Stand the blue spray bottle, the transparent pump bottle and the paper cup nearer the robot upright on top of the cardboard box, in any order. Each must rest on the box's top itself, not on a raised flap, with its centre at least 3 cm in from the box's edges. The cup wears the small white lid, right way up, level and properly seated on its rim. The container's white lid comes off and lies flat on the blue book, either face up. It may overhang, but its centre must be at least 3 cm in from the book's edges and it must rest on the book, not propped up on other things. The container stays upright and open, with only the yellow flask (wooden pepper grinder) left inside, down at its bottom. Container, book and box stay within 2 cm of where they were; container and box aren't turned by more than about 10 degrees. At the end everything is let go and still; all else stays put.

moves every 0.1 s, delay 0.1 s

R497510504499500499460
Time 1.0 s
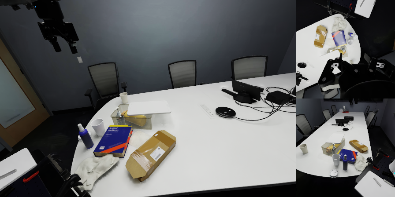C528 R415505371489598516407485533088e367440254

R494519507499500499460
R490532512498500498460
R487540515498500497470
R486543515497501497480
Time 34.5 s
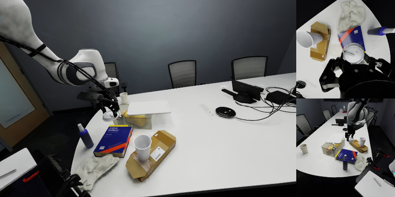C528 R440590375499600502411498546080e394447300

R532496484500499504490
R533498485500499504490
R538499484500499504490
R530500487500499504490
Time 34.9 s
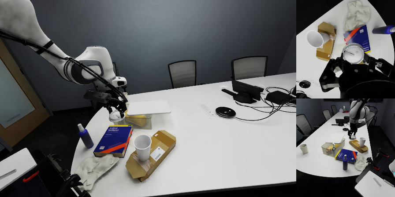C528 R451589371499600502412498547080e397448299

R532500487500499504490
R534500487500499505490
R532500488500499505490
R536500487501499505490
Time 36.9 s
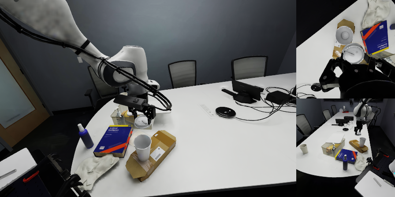C528 R484593359496600501414496551080e412456301

R501507500503498503490
R501505501503498502490
R502503501503498502490
R502501501503498502490
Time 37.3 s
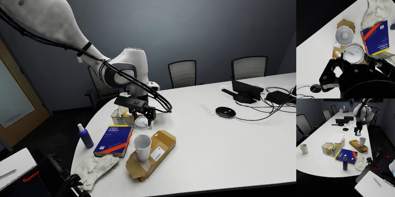C528 R484595358495600501414496551080e412456301

R502500501503498502490
R501500501503498502490
R501501500503498502490
R501501500502498502490
R500501500502498502490
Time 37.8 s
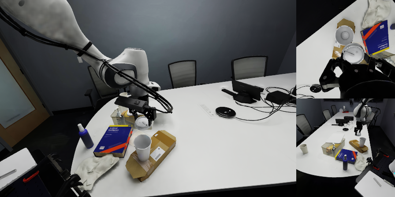C528 R484594358495600502414495551080e413456301

R500501501502498502490
R499501501502498502490
R498503490502498502490
R497505480502498502490
R495508467502498502490
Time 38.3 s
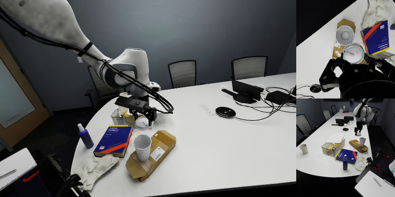C528 R485595357495600502414494551080e413457301

R493509460
R491506466
R489502469
R488499473
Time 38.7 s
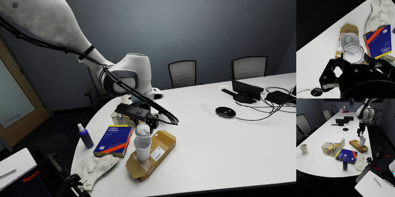C528 R485599347494600502414494551080e414456299

R488496479
R489497480
R489498482
R489498486
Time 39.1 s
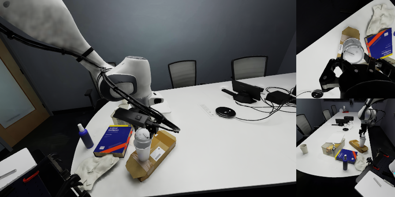C528 R485601343494600502414494551080e414456298

R490499489
R490500491
R491499493
R492500494
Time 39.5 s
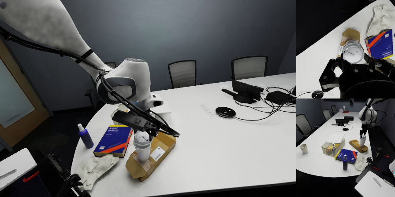C528 R484602341494600502414494551080e415456297

R492501495
R493502495
R493503495
R493504496
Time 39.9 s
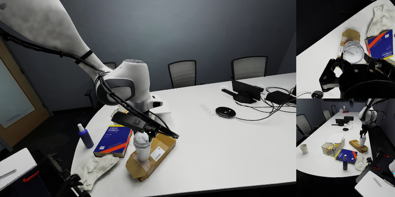C528 R483602341494600502414494551080e415456297

R494505496
R494504496
R495503497
R495502497
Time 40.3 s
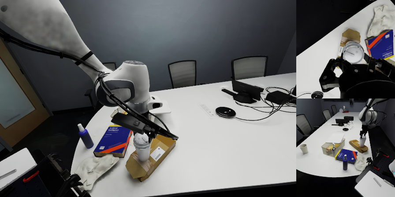C528 R483603341494600502414494551080e415456297

R495501497
R495501497
R495501497
R495500497
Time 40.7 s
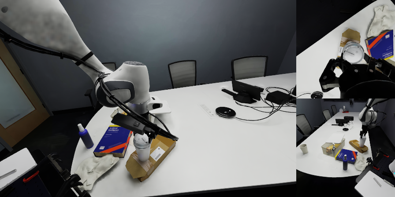C528 R483604341494600502414493550080e415456297

R496499498
R497498500
R498497501
R498497501
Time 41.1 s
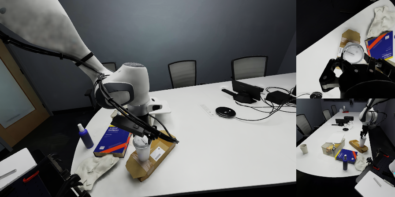C528 R482604340493600503413492550080e415456297

R498497501
R498497500
R498497500
R498497500
R498497500
R498497500
R499497499
R499497499
R499497499
R499498499
R499498499
hold
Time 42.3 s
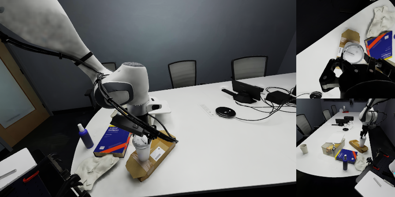C528 R482604340493600503413492550080e415456297

hold
hold
hold
hold
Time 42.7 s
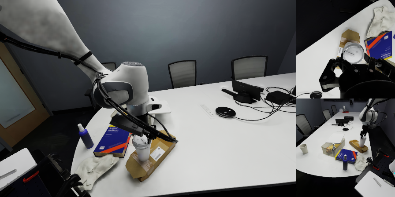C528 R482604340493600504413492550080e415456297

hold
R500501500500500500514
R500501500500500500508
R500501500500500500508
R500500501
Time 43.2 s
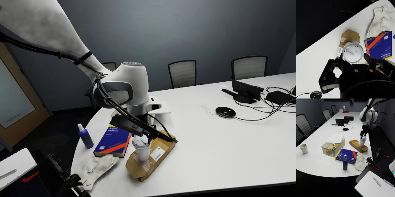C528 R482604340493600503413492550088e415455296

R501500501
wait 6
R500489501
R499479501
R490468504
R479460505
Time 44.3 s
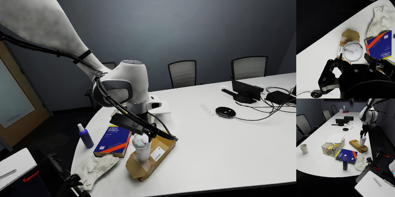C528 R482600341494600504413493549088e412454295

R464466509498500500500
R454475511
R449484512497501500500
R447491511496501500500
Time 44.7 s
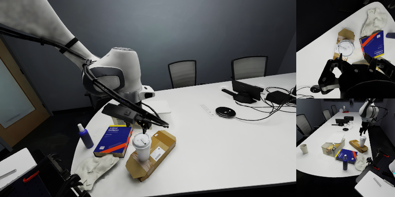C528 R473592345494600506413492548088e405449293

R449495511497502499500
R451496511497502498500
R463497508497502497500
R463496508497502497500
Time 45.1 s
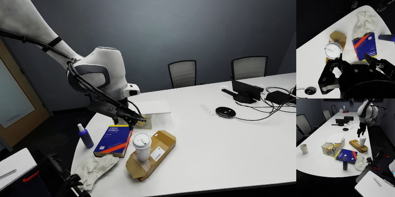C528 R459591350493600504413492548088e398446292

R462496510498502497500
R457496512498502497500
R465496510498501497500
R464496510498501497462
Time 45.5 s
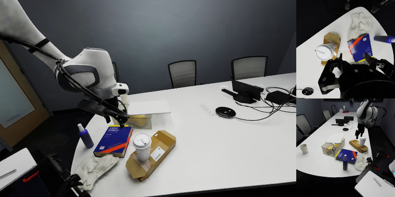C528 R447590354494600503413493548088e394444291

R463496511499502497462
R458496513499502497465
R466496511499502497475
R464495511499501497485
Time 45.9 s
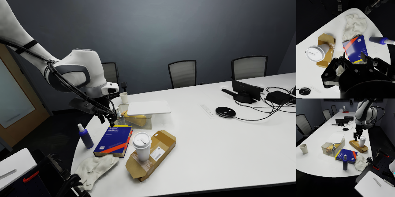C528 R436590358495600503413494548055e390443290

R463495512499501497495
R458495514498502497500
R466496511499502497500
R464496512499502497500
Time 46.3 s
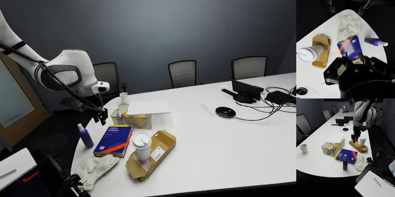C528 R425589362495600502413495548050e386442290

R463496512499502497500
R459496514499501497500
R466496512
R465496512499501497500
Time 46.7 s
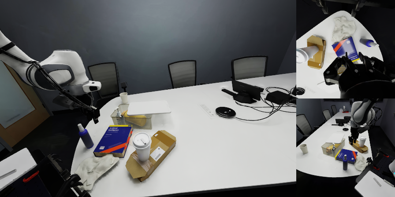C528 R414589366496600501413496548050e383441290

R464496513499502497500
R464496513499502497500
R460496514499502497500
R459496514499502497500
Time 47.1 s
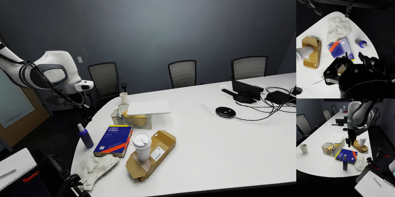C528 R403588370497600501413497549050e380441290

R461496514499502497500
R464497514
R470499512
R475501512
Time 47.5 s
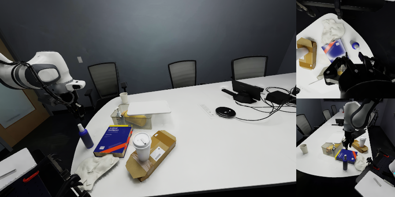C528 R392588373498600501413498549050e378441291

R480505512
R483509512
R487512511
R489515511
